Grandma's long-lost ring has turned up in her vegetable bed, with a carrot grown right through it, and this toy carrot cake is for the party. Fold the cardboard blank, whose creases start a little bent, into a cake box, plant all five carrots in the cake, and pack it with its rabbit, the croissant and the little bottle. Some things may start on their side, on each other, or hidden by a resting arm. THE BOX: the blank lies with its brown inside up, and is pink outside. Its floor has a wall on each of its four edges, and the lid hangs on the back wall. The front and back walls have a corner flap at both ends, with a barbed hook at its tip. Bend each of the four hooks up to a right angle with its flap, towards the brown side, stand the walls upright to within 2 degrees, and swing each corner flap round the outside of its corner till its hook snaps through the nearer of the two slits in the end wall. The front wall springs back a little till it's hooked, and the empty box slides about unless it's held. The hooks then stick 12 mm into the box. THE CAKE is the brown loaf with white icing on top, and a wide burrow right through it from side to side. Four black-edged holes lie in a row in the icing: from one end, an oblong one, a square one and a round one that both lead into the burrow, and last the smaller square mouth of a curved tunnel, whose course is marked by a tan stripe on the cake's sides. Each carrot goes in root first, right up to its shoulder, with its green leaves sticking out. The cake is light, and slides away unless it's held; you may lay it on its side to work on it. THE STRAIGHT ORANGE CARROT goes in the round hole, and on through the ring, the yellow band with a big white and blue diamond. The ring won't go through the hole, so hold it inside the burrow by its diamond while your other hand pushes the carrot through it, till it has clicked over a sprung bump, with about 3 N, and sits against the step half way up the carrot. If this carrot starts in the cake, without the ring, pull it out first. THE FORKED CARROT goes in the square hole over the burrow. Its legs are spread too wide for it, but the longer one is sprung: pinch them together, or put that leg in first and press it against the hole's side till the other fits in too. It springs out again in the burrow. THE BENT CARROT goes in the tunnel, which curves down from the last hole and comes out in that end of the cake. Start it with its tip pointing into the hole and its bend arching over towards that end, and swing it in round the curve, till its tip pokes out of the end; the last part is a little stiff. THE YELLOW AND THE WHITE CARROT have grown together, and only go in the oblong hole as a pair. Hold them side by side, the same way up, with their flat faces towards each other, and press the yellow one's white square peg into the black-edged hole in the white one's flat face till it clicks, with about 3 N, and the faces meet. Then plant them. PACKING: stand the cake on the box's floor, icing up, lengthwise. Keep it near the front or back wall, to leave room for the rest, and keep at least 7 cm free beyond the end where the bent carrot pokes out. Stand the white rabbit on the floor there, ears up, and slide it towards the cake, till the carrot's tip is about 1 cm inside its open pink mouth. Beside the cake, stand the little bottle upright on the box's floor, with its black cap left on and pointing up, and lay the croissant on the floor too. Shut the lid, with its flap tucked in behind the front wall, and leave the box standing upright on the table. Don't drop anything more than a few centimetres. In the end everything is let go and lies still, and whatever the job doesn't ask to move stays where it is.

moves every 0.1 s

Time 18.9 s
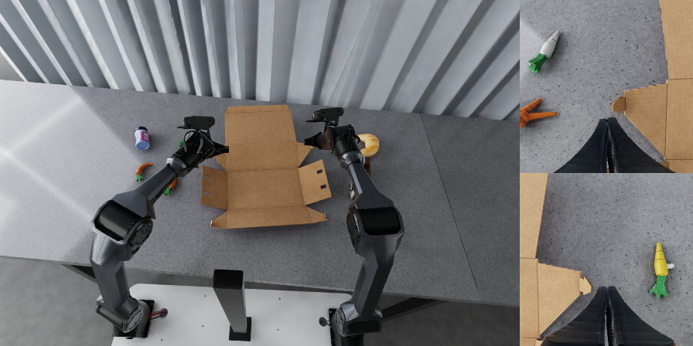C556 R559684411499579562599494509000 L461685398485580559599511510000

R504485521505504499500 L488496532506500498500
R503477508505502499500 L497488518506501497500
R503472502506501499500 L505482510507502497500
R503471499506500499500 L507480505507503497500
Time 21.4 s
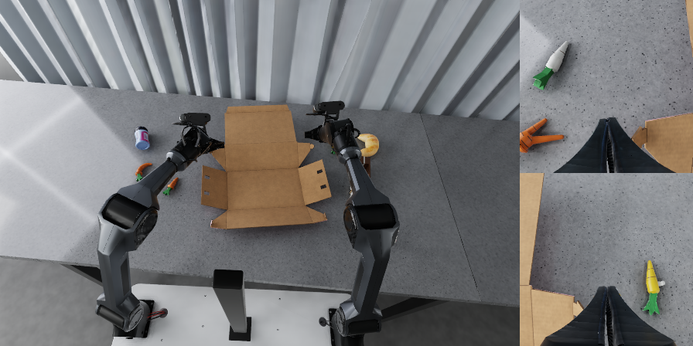C556 R560679415501576565600493506000 L458689404484579559599511512000

L506480503506502497500
L506480503506502497500
L506481503506502497500
L507481503506502497500
L507480503506502497500
L506480503506502497500
L506480503506502497500
L507481503506502497500
L506481503506502497500
L506481503506502497500
L506481503506502497500
L506481503506502497500
L508476504507503496500
L509473504508503495500
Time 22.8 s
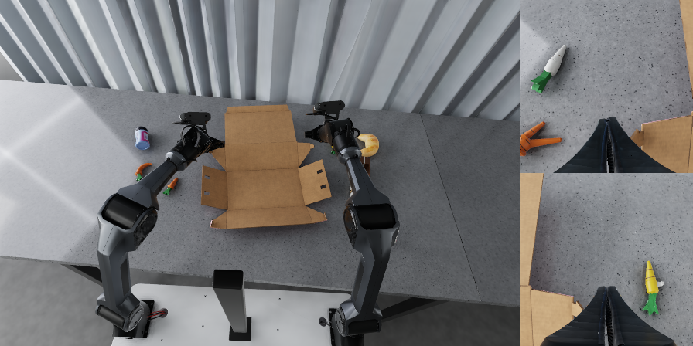C556 R560679415501576565600493506000 L459687405486578560599510511000

L509471503508503495500
L509471503508503496500
L507476502507503497500
L506481501506503497500
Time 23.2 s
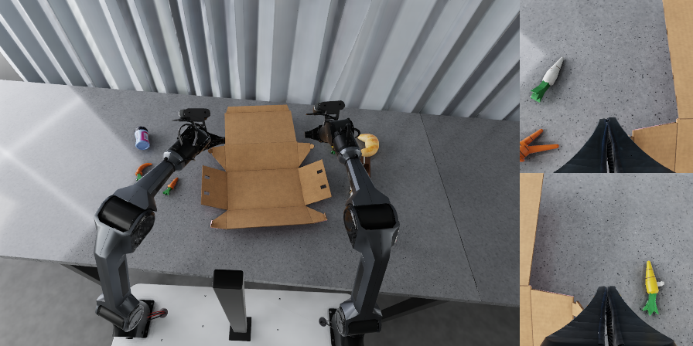C556 R560679415501576565600493506000 L460683406489576564599506510000

L505486501504502498500
L504490500503502499500
L501499498500501500500
L498506497498500501500
L498506497498500502500
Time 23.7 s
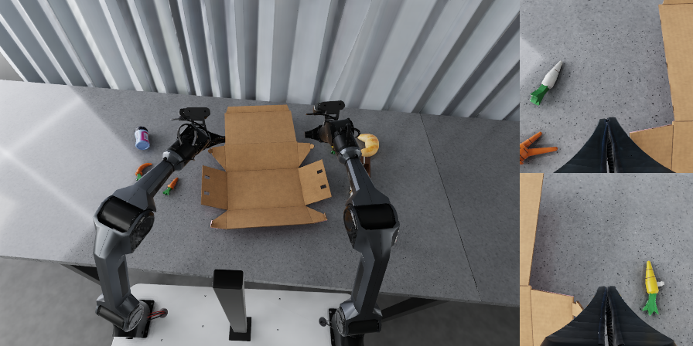C556 R560679415501576565600493506000 L460682406489576565599506510000

L498506497497500502500
L499505497
L499501498
L501498499
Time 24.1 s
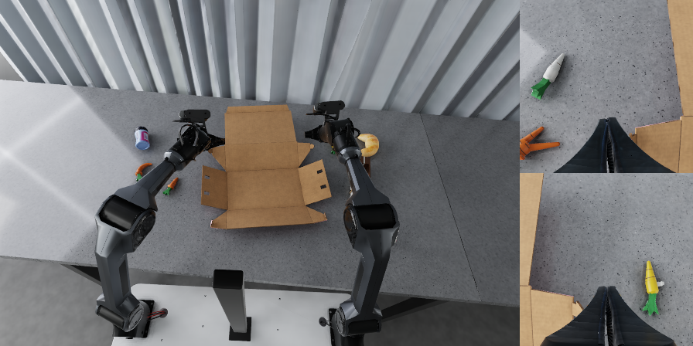C556 R560679415501576565600493506000 L459685405487577562599508510000

L501497499
L501497499
L501497499
L501497499
L501497499
L501497499
L501497499
L501497499
L501498499
L501498500
L501498500
L501498499
L501498500
L501498500
L501497500
L501498500
L501498500
L501497500
L501498500
L501497500
L501497500
L501498500
R500504500 L501501500501499499500
R499508500 L501504500
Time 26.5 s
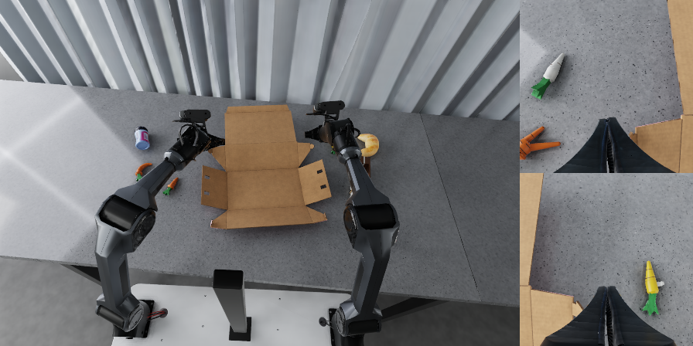C556 R560679415501576565600493506000 L459685405487577562599508510000

R499518501 L501513500
R498526501 L501521501502500499500
R498532502 L501526502
R497535502500499500500 L501528502
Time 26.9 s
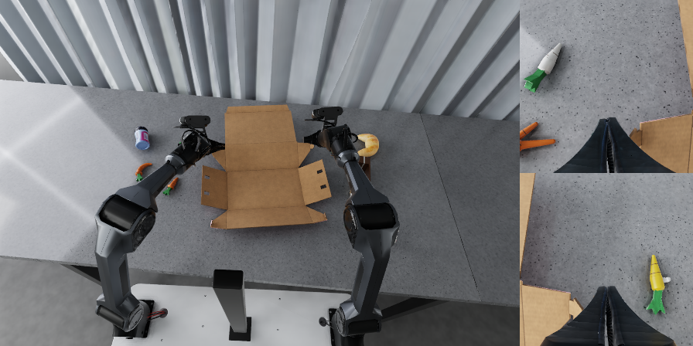C556 R560686415502576565599492506000 L459691404487577563599507511000

R497533503 L501523502
R497531502 L501519502
R498522501 L501513502
R498515501 L501508502
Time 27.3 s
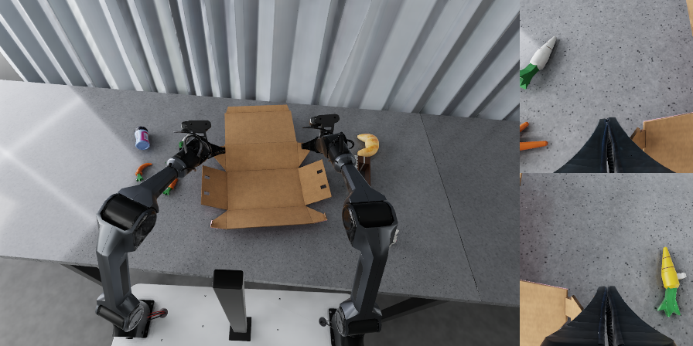C556 R560693415502576565599492507000 L459695405488576564599507511000

R498509501 L501506501
R498508500 L501505500
R496507499 L503505500
R494506498 L505504500
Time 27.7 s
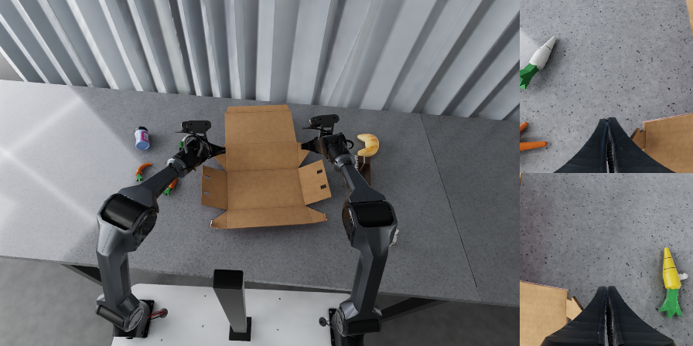C556 R560693415502576565599492507000 L459695405488576564599507511000

R492505497 L507503499
R491504496 L509502499
R491504496 L509501500
R492504497 L508501501
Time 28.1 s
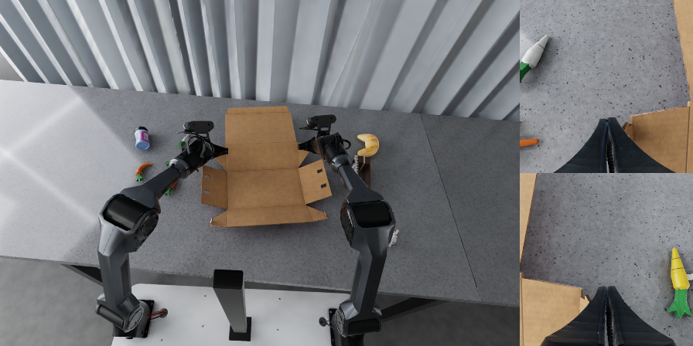C556 R557693415502575566599492507000 L462695404488576564599506511000

R491504496 L509502501
R491504496 L509502501
R492504496 L507502501
R494504496 L506502501
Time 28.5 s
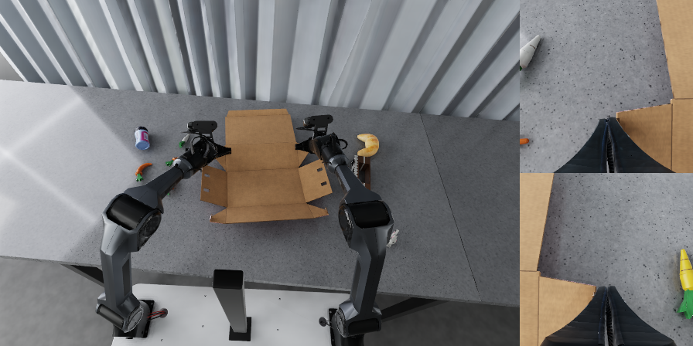C556 R555693415501575566599492507000 L464695405488576564599506510000

R496504497 L504502501
R498504497 L503502501
R499504497 L502502501
R499504498
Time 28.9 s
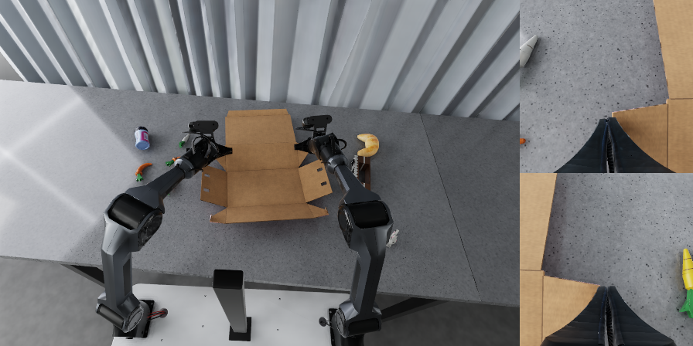C556 R554693415501575566599492507000 L465695405488576564599506511000

R499504497
R499503497
R499502496 L501500499
R499501496 L501498498
R498498494 L502495497
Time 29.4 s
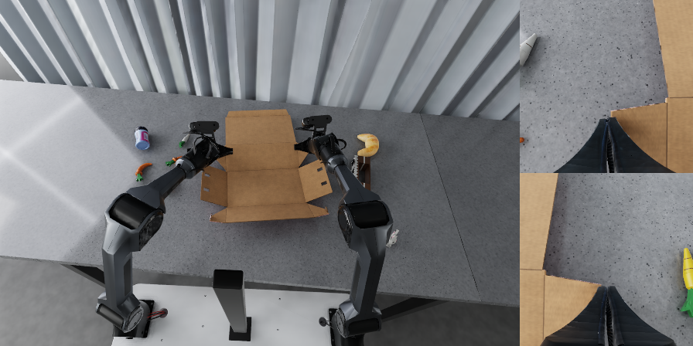C556 R554693414501576566599492507000 L465695404488576563599507511000

R497496492 L503492496
R498485493 L502481496
R499476494 L502470497
R499478496 L501471497
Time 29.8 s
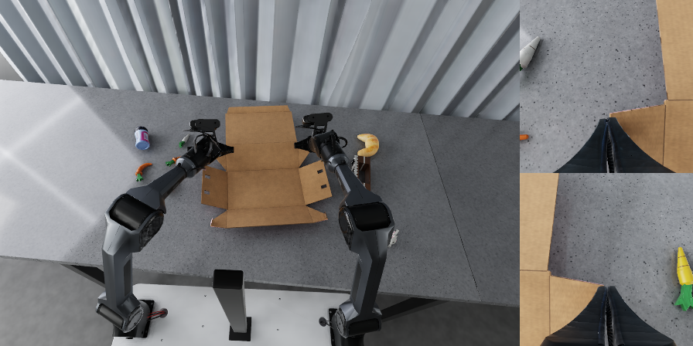C556 R554689413502576565599492507000 L466691404487577563599508511000

R498483497 L500477498
R498493498 L500487498
R498498498 L500492498
R499500498 L500494498
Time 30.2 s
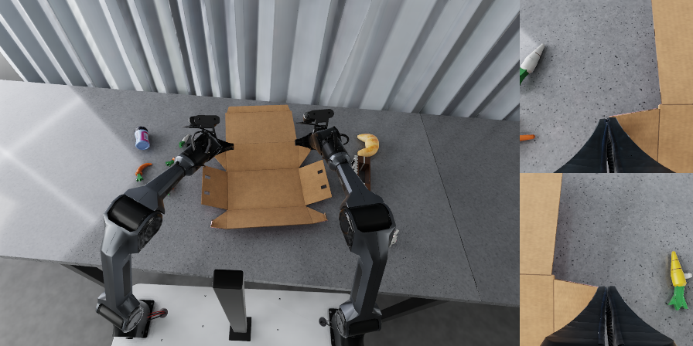C556 R554686413502576565599492507000 L466688404487577563599508511000

R498499499 L500494499
R498499499 L500493499
R499499499 L500493499
R498499499 L500494499
R498499499 L500493499
L500493499
L500493499
R498499499 L500493499
L500493499
L500494499
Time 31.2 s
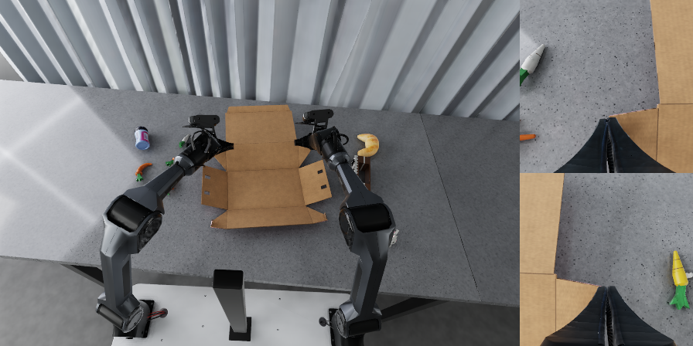C556 R553686413502576565599492507000 L466687403487577563599508511000

L500496500
hold
hold
hold
R503496493498500501536 L500496492499500499536
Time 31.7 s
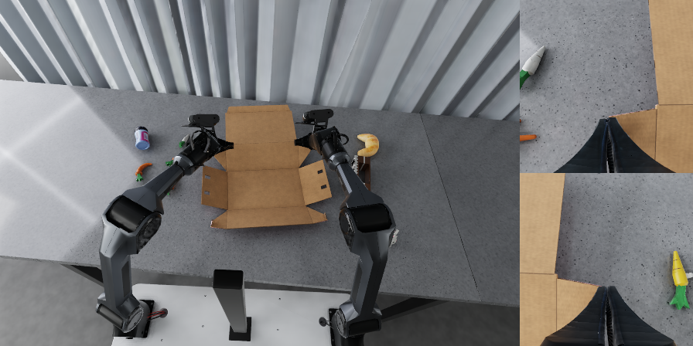C556 R553685412501576565599492507006 L466687403488576563599507511005

R506492485497500501536 L500492485497500498536
R512489465493500501525 L500488463493501497525
R518490448489501502505 L500489445489501496505
R522507437486501502500 L499507433486501495500
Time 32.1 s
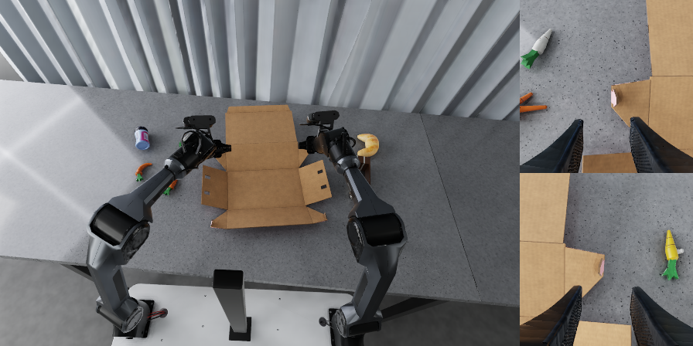C556 R555679401499580560599495509036 L466680391491581559599503510035

R522523433484501503500 L499523430485502495500
R517535444486501502500 L499534443487501496500
R512538456488501502500 L499537457489501497500
R507530475492501501500 L501527478494501498500
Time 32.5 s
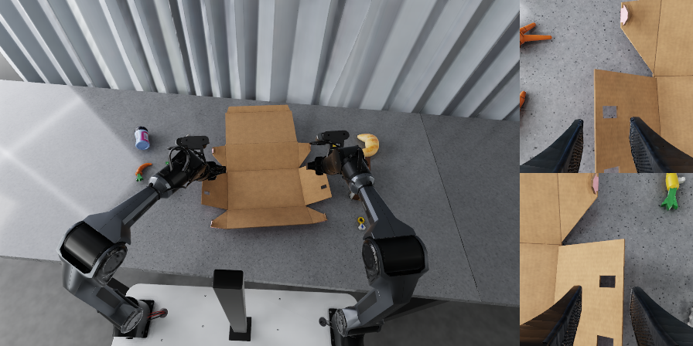C556 R559685382497586550600498509036 L464685373495587549600501508035

R504520490495501501500 L502518491496500499500
R503514498497501501500 L503513497
R503513499497501501500 L503513498
R503514499497501501500 L502513498
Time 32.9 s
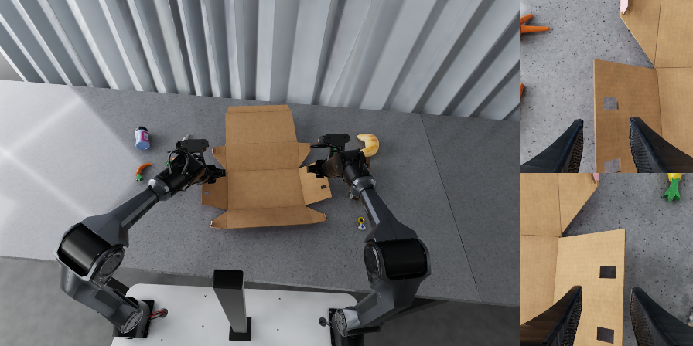C556 R559685381496586550600499509036 L464686372496587548600501508035

R503515498496501500500 L502513499
R502515498496501500500 L502513499
R502515498496501500500 L502512499
R502515498496501500500 L502512499
R502515498496501500500 L501513499
R502515498496501500500 L501513499
R502514499496501500500 L502513499
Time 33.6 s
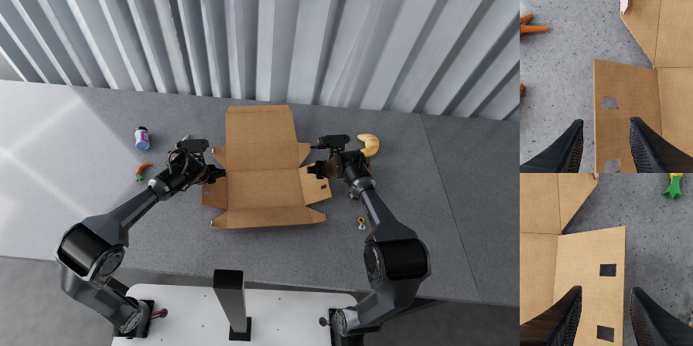C556 R560686381496587550600499509036 L464686372496587548600500508035

R502512500497501500500 L502512499
R502509500 L501512499
R501506500 L502513499
R501505500 L502513499
R501505500 L502513499
R501505500 L502512499
R501505500 L502512499
R501505500 L501512499
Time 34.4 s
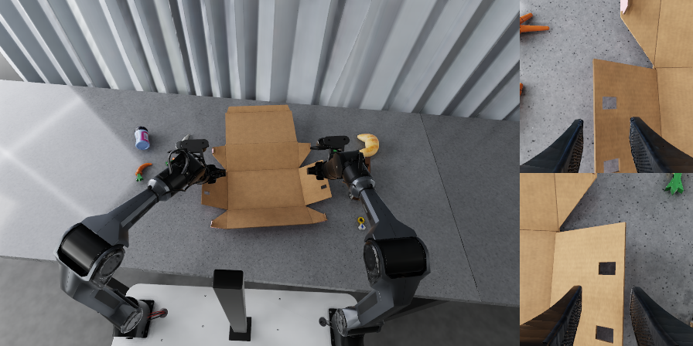C556 R560687381497587548600499509036 L464686372496588548600500508035

R501505500 L501512499
R501504500 L501512499
R500502500 L501512499
L501512499
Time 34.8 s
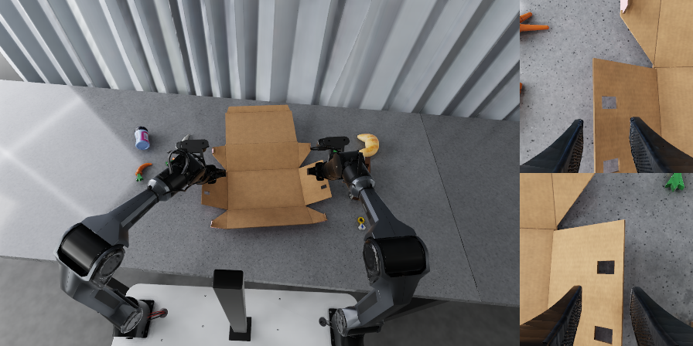C556 R560688381497588548600499508036 L464687372496588548600500508035

L501510499
L501508500
L500505500
L500503500
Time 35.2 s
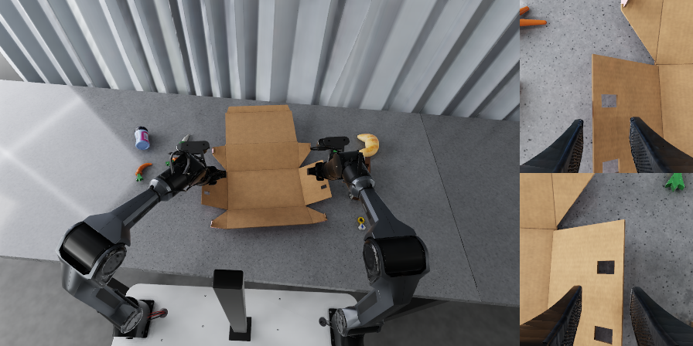C556 R560688381497588548600499508036 L464688371496588547600500509035

L500503500
L500503500
L500503500
L500503499
L500503500
R500504500 L500507500
R500508500 L500511500
R501516500 L501519499
R502522499 L501526499
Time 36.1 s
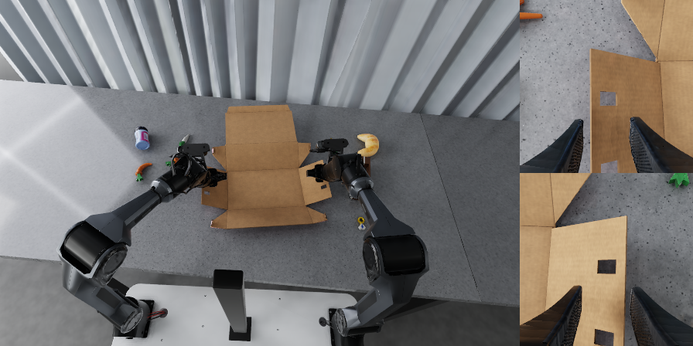C556 R560692381497588548600499509036 L465692371496589546600499509035

R502520500 L500524500
R502515500 L500519501
R501507500 L500510501
R500502500 L501505501
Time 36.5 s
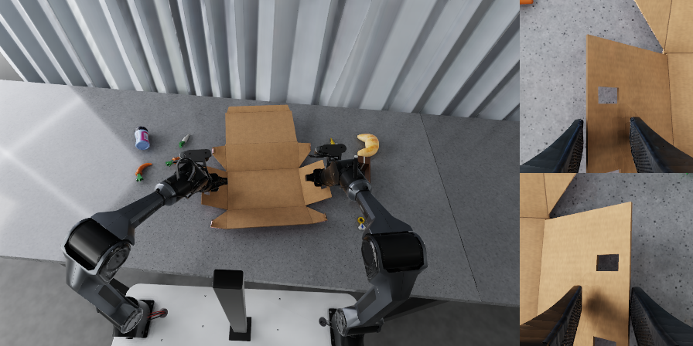C556 R560697380496588547600500508036 L465697371496588546600499509035

R496497500 L504500501
R492494499 L507497501
R488488498 L511490502
R485482498 L512483502
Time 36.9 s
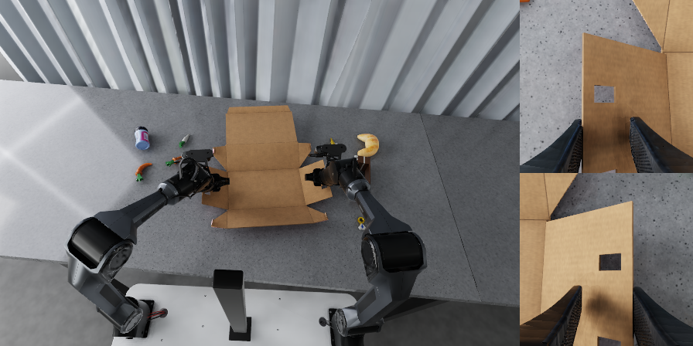C556 R560696380498588547600499506036 L466697371495589545600501510035

R480478497 L518479503
R475475497 L524477504
R470476496 L529479504502502498500
R467478495501498502500 L533482503502502497500
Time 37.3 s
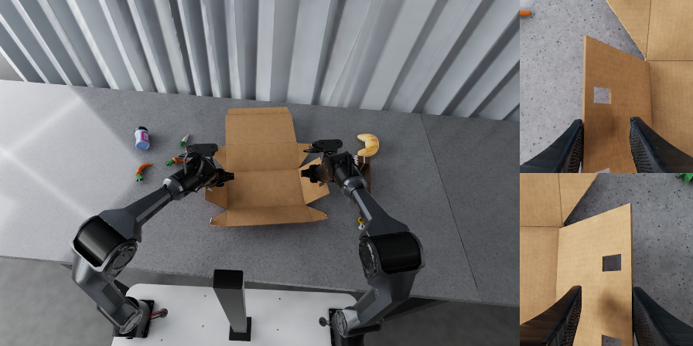C556 R555691380499589546600498506036 L470691372492589545599503510035

R465482495501498502500 L535486503502502497500
R464485495 L536490503501502497500
R466489494501498501495 L534494502501502497495
R468493494501498501495 L531497501501502498495
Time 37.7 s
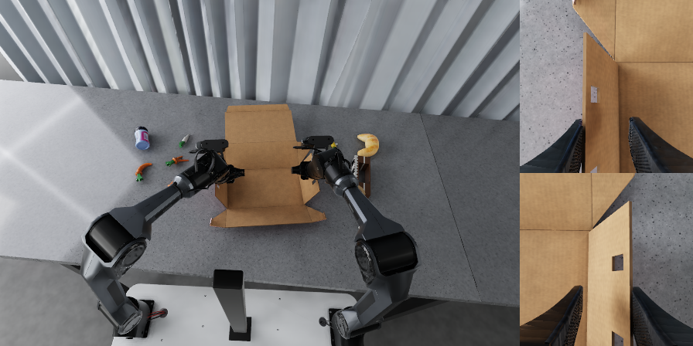C556 R547687380498588548600499505034 L478688373494588546599501510033

R479497495500498501492 L520500500500501498492
R489499496499498500492 L511501498500501499492
R495500496499498500492 L505500498500501499492
R497500497499498500492 L503500498500501499492
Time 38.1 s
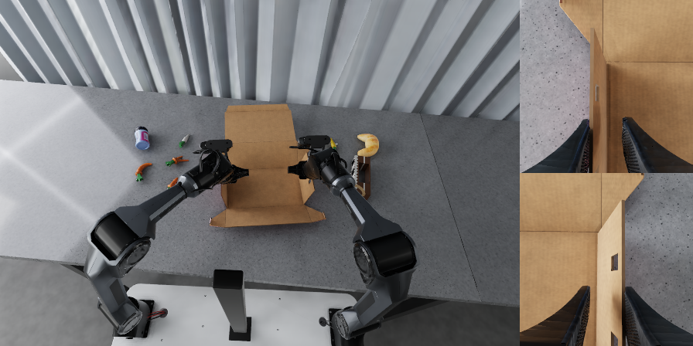C556 R546686380498588548600500505022 L480688373494588546599501510022

R497500497499498500492 L502500498500502500492
R496500497499497500492 L502500498500502499492
R495500497499498500492 L503499498500502499492
R495500497499498500494 L504498498500502499494
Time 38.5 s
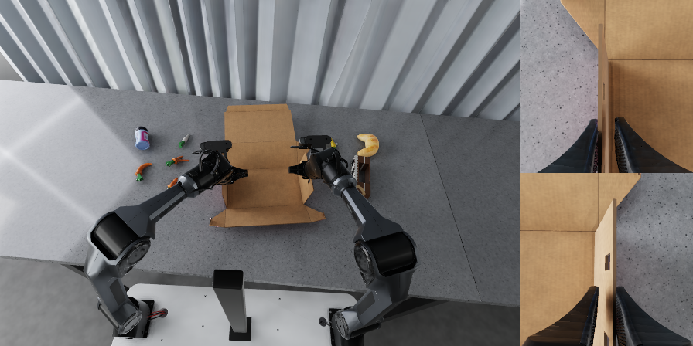C556 R546687380498588548600500505009 L479689373494589546599501510010

R493500496500498500495 L503497498501501499495
R490500496500497500495 L502497497501501499495
R484500496500496500495 L496498493501500499495
R477500496499494500500 L491497490501498499500
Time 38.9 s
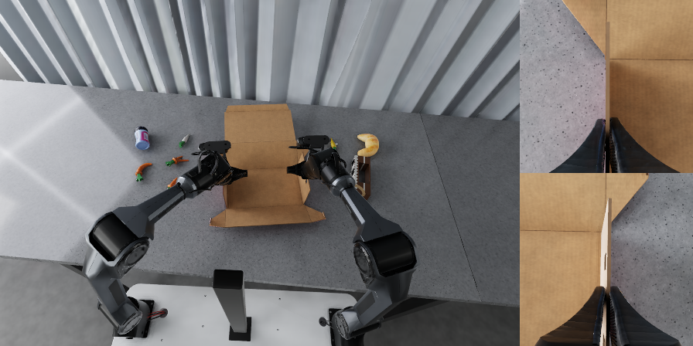C556 R544686380496587548600501508003 L479689372495589546599500511003

R475500496499493499500 L484497487500497500500
R474500498499494499500 L478498486500496501500
R471501498499494499500 L475498486500495501506
R471501498499494499500 L474498486500495502500
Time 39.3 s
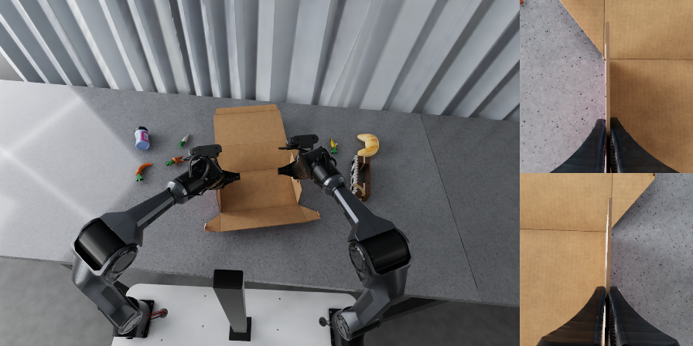C556 R535686380493588548599500516002 L472689368493589545598499518003

R475500497500495500506 L477497487500496502500
R478500497500496500500 L479498489500497502500
R484500498499497500500 L485498493
R489500499 L489497496
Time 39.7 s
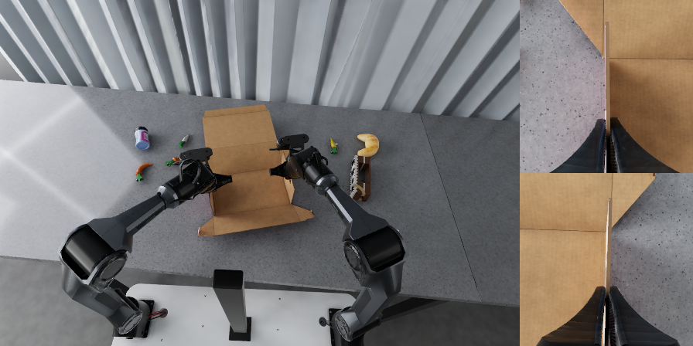C556 R530686380491588547598500519002 L468689365491589545598499521003

R494500498 L493497498
R496500498 L495498498
R497500498499500499522 L496498499500500502522
R497500498500500499522 L496498499501500502522
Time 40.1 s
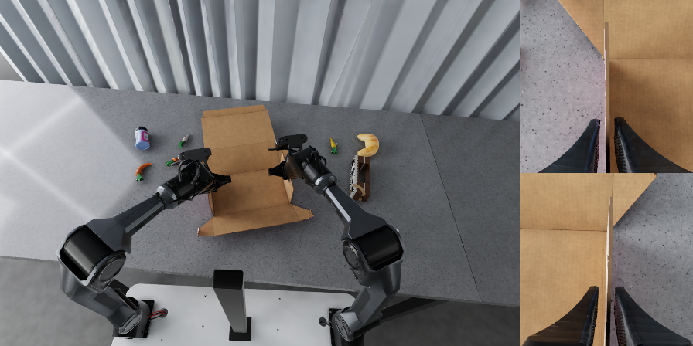C556 R529687380491588547598500519017 L467689365491589545598499521017

R498499498500500499512 L496498499501500502512
R499496498 L496498499
R500496499 L496497500
R500496499 L496497500
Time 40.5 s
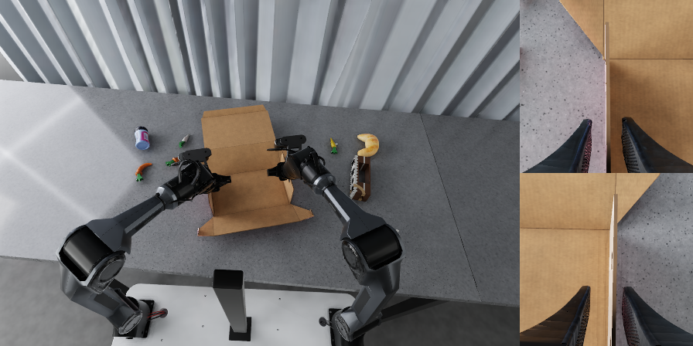C556 R529688380491588546598501519024 L467689365491589545598499521023

R500496499 L497498499
R500496499 L497498499
R501492499 L497494499
R501487499 L497489499
R502476499 L496478499
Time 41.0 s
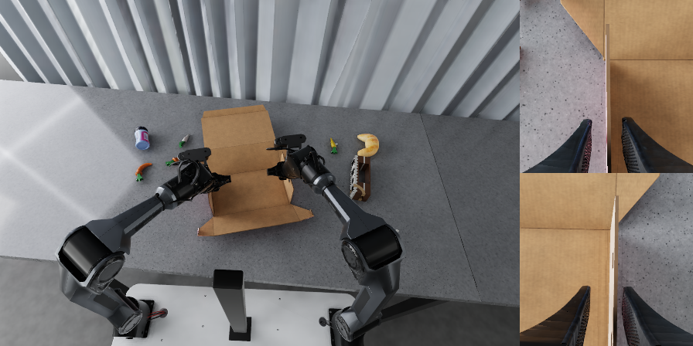C556 R529685380491588546598500518024 L467687365491588546598499521023

R502467499 L496467499
R502473499 L497473499
R501483498 L497484498
R500491497 L497494498
